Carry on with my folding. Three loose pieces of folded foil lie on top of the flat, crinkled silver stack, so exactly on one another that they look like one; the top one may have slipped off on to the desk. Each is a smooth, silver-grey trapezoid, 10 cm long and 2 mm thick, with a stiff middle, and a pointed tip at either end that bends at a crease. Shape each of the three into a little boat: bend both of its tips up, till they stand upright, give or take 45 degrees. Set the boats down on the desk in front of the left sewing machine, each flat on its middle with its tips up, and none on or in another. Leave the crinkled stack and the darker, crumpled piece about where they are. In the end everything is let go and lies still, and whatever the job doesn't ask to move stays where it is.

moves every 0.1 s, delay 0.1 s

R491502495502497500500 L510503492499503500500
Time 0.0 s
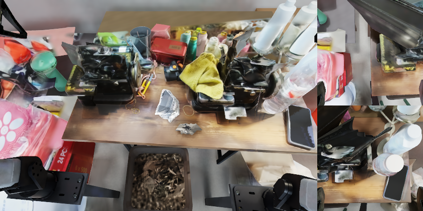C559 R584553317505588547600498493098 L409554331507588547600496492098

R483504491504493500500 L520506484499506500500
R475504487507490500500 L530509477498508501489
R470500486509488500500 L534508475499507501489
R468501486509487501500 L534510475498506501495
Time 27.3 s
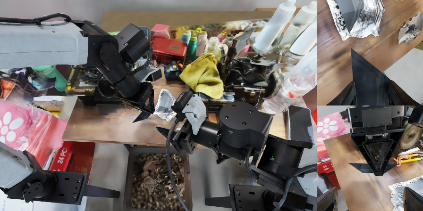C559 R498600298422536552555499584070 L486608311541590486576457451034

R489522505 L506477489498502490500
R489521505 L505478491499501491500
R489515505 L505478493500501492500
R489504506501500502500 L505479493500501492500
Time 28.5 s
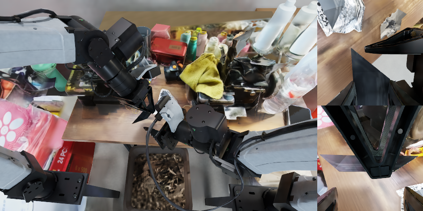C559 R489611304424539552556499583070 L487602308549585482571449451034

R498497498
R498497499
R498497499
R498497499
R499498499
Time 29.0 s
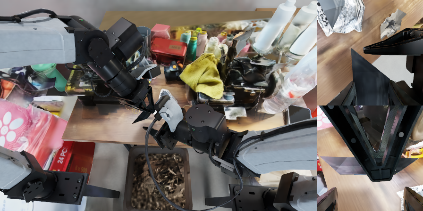C559 R488611304423538552556500583070 L487602308549585482571449451034

hold
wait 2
R498501503 L500500500498500497500
R496501505 L500500500496500495500
R495502507 L499500499495500493500
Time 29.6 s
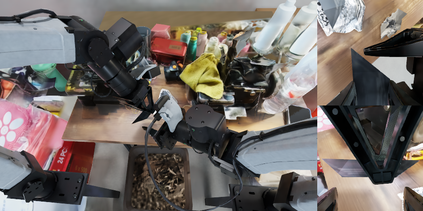C559 R487611304423538552556500583070 L487603308550585482571448452034

R496501508 L501499498494500492500
R496501508 L503499498495500491500
R496501508 L505497500495501490500
R497501508 L505497500496501491500
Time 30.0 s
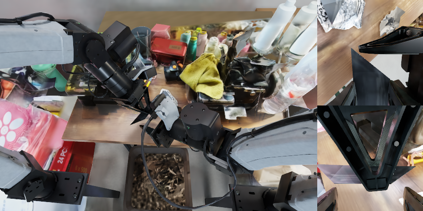C559 R485611305423538552556500583070 L485604308554581477568442456034

R499500506 L505496500497501493500
R500500503 L505498499498501495500
R501500502 L505499500499501497500
R501500502 L504500500
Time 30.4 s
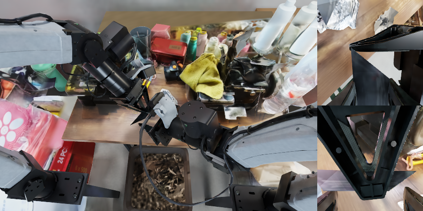C559 R485611307424538552556500583070 L486603308558578475565438457034

R501500502 L504500501
L503500500
hold
hold
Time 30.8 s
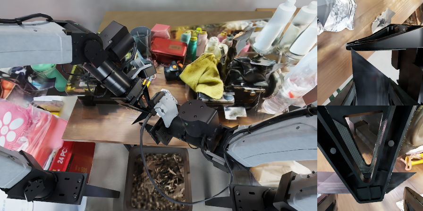C559 R485611307424538552556500583070 L486602308559577475564436457034

hold
hold
hold
L500502500
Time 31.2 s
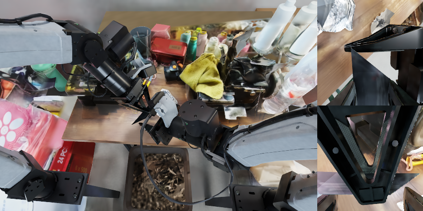C559 R485611307423538552556499583070 L487602308559576475564436457034

hold
hold
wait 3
R497496502
R495493503
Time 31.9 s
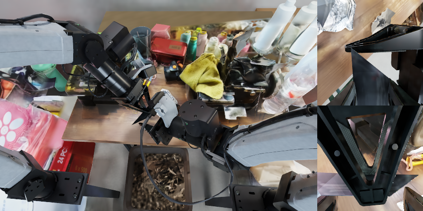C559 R485611307423538552556499583070 L487603308559576475564436457034

R492488504
R491484505
R492481504
R493480503502500502500
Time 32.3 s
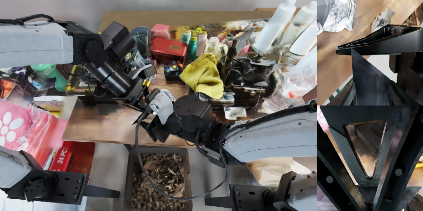C559 R483611309424540551556500583070 L487603308559576475564436457034

R495482502503500502500
R496484501503500503500
R497486500503501503485
R498488499502501502485
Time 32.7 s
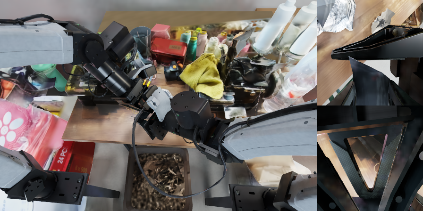C559 R481609309424540551555499583066 L487603308559576475564436457034

R499488500502501502492
R499488501502501503500
R499489501502501503500
R500492501
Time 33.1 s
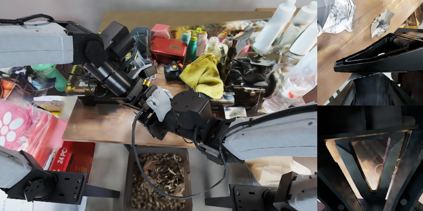C559 R481608309423539551555499583055 L487602308560576475564436457034

R500496501
R501498501
hold
hold
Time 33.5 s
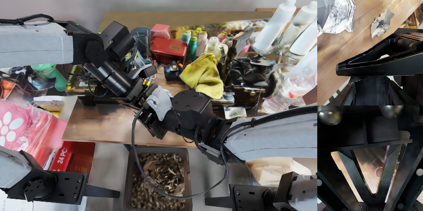C559 R481606309423538551555499583055 L487602308560576475563436457034

R503498499500501500517
R505498498500501500517
R517495489499500499508 L496504503
R527497480 L493507505
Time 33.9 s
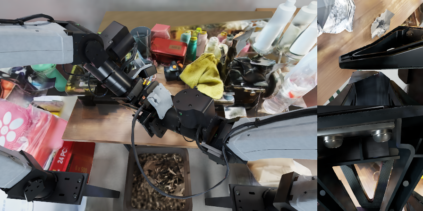C559 R482603310423535554557498582071 L487602308560576475563436457034

R528503478497499497500 L492507505
R529509476496498496500 L479508505502505503500
R532516475494498493500 L467508505505511507500
R525517479495498493500 L473506507507511505500
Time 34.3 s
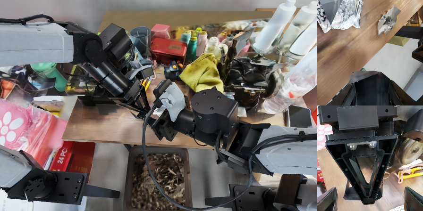C559 R489597305423534554557498582071 L482605308556578472565437457034

R524512479495498494500 L476504510512515504500
R528518475493498491500 L474502510513517505500
R534516471492498490500 L468503510515520507500
R533512471493498491500 L467503512517521507500
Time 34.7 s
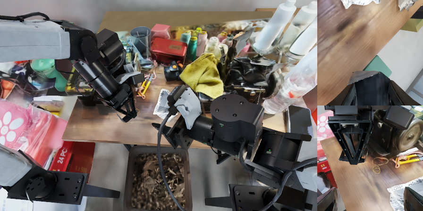C559 R498595298425539553557498582071 L472608308546583469563445446034

R527514475493499491500 L466504511518522507500
R521516480494499492500 L465505510518522507500
R512519487495498493500 L462506506518522507500
R505518492496498495500 L458508502517521508500
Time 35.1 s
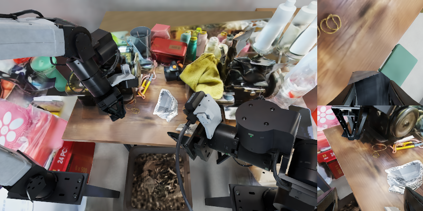C559 R506593292427545552557498582071 L463610310533590473553459426034

R502520493496498495500 L457511501516521508500
R502521494495498494500 L459512503517522507500
R503521494495498494500 L461512504519522506500
R502520494495498495500 L461513505520522505500
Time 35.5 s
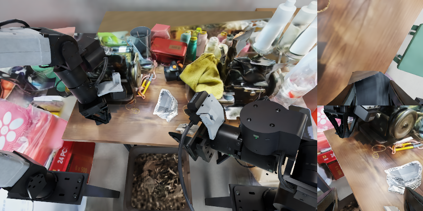C559 R507593292427544552557498582071 L450615308521596480540473412034

R501516494496498496500 L463516504518520504500
R501515495497498497500 L468516503515518504500
R501511496498499498500 L474514502512516503500
R500506497 L481510503510513502500
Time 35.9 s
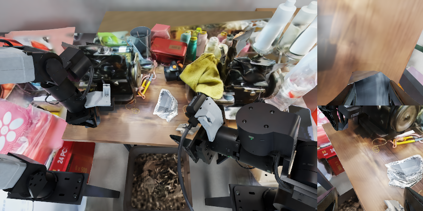C559 R507596291428548551557498582071 L439622308516598492524488404034

R499502498 L486508504508509502500
L490508504506506501500
L492507504505504501500
L493506504505503500500
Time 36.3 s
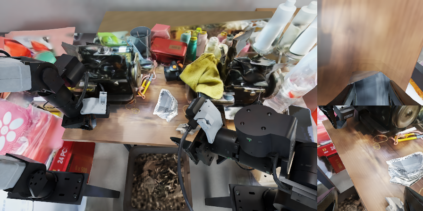C559 R508597291429549550557498582071 L435626308514599496515494401034

L494506504504502500500
L495506503504501500500
L496506503503501500500
L497506502
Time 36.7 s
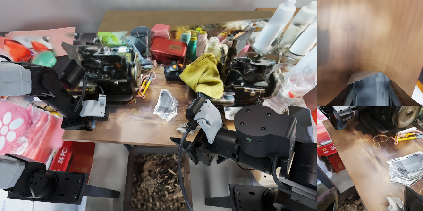C559 R508597290429549550557499582071 L434628309514599498512496401034

L498504503
L498503502
L498501502
L498501502
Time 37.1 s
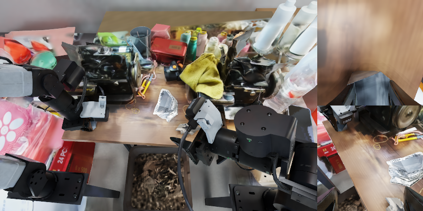C559 R507597290428549550557499582071 L434629309514599498511496401034

L498501503
L498501503
L498500502
hold
hold
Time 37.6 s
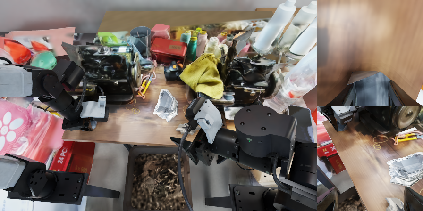C559 R507597290428549550557499582071 L433629309514599499512497401034

hold
hold
L500499501501500500520
L500499501501500500520
L500499500501500500511
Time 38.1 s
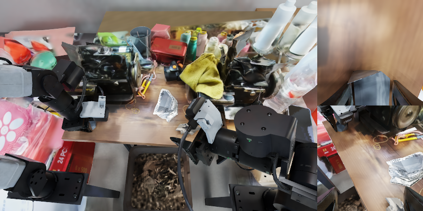C559 R507597290428549550557499582071 L433629309514599499512497401048

hold
hold
hold
L502491503503500499500
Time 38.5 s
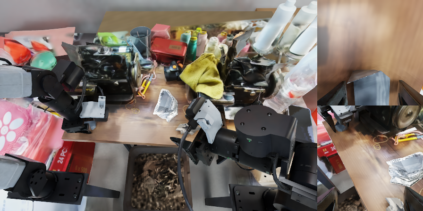C559 R507597290428549550557499582071 L433629309513599499512498401053

L503483506505500497500
L503473506505500497500
L503466505503500497500
L519466509503496496500
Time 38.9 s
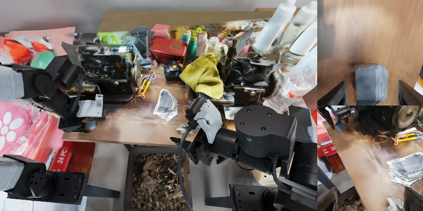C559 R507597290428549550557499582071 L433625309514599502512501401053

L534470512503491495500
L543476508500487494500
L545482506498482494500
L547487506497479494500
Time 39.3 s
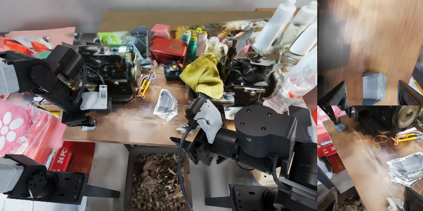C559 R507597290428549550557499582071 L441617311517598507517504401053

L545491506496478494500
L546492509497476494500
L547493512498475494500
L542494511498477495500
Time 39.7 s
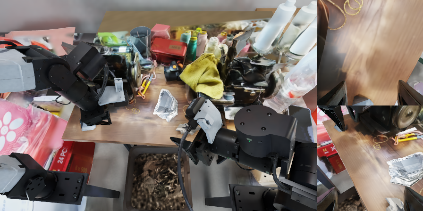C559 R507597290428549550557499582071 L455615311520598507533500406053

L541495513498476495500
L544495515499475495500
L538495514499479496500
L538497515499477496500
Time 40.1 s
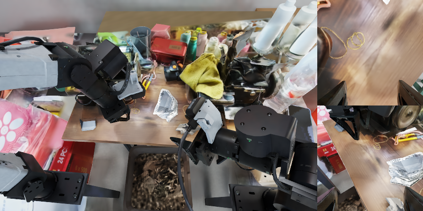C559 R507597290428549550557499582071 L467615314523597509551496414053

L541498517500476496500
L535498515501480496500
L534499516501478496500
L537499520501475497500
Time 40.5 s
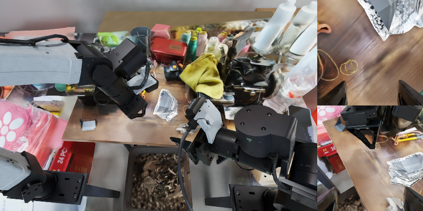C559 R507597290428549550557499582071 L477616317524596513566493425053

L532499517501480497500
L532501519501479497500
L532501521501478497500
L529501519501481498500
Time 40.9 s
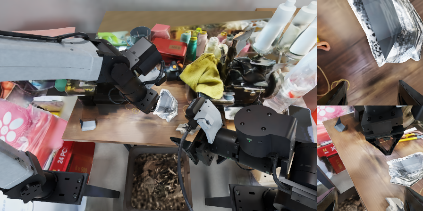C559 R507597290428549550557499582071 L486617322523596518579492440053

L525503517502482498500
L522503517502483498500
L522504517502484498500
L520503516502486499500
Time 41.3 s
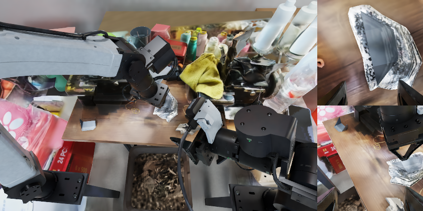C559 R507597290428549550557499582071 L492618327521595522588491454053

L517502512502490499500
L515502510502492499500
L512504508501493500500
L512505508501494500500
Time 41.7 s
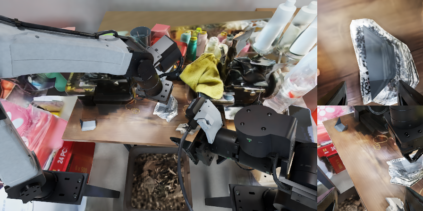C559 R507597290428549550557499582071 L495620330519595524592491462053

L512506507501494500500
L512506507502495499500
L512505507502495499500
L511503505501497500500
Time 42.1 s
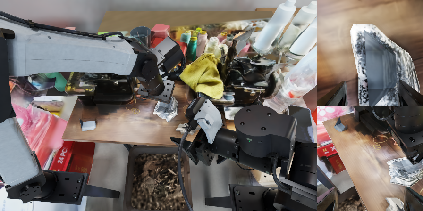C559 R507597290428549550557499582071 L496622332518595525594491467053

L510502504
L509500503
L508500502
L508500502
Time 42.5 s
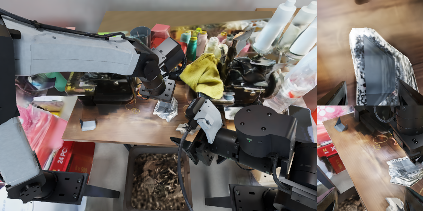C559 R507597290428549550557499582071 L497622332518595526594490468053

L508500502
L505501500
L502502500
hold
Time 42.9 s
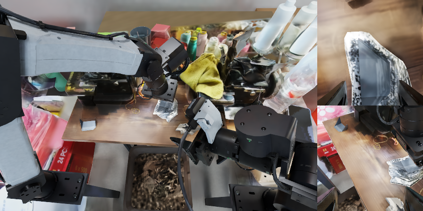C559 R507597290428549550557499582071 L498622333518595526595491469053

hold
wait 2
L501505498500499500500
L502509497500498500500
L502510497
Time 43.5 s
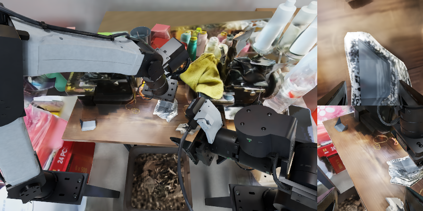C559 R507597290428549550557499582071 L499623333517595527595491470053

L501511498
L499512499
L497512499
L495515497
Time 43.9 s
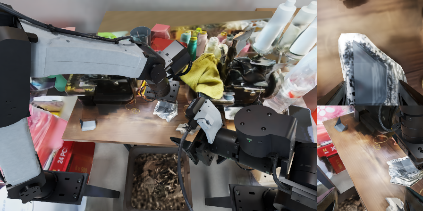C559 R507597290428549550557499582071 L500624333518594528595490471053

L494517496
L493518495
L493515495
L493511495
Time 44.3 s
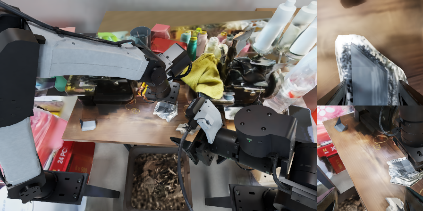C559 R507597290428549550557499582071 L501626333518594528595490471053

L494509496
L494509496
L494509496
L494509496
L495507497
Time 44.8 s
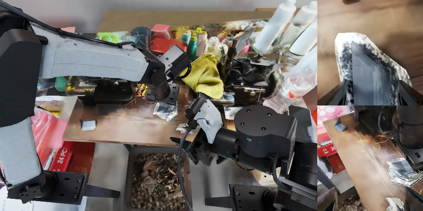C559 R507597290428549550557499582071 L500628333518594528595490471053

L496505498
L496504498
L496504498
L496504497
L496504497
L496504498
L496504498
L496504498
L496504498
L496504498
L497503499
L497501500
L497501500499500500495
L498500500499500500495
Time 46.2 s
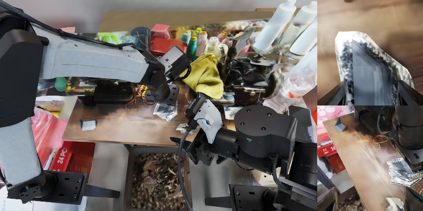C559 R507597290428549550557499582071 L500628333518594528595491471052

L498501499499500500494
L499501499498500500494
L499501498498500500494
L500500498498500499494
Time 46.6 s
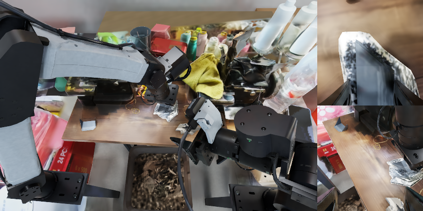C559 R507597290428549550557499582071 L499628333517594529595492471044

L500500498498500499494
L500500498498500500494
L501500498499501500494
L501500499499500499494
